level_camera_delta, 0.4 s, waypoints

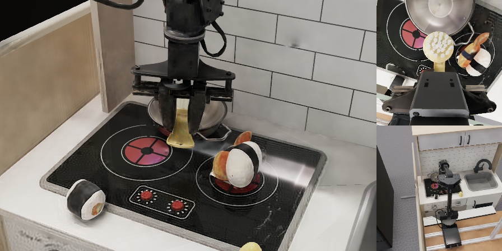R -7 319 479, -3 100 -2, 100 3 -7, 17. Camera 399, 0 57 82, 100 0 0

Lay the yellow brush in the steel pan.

R502500542488509500483
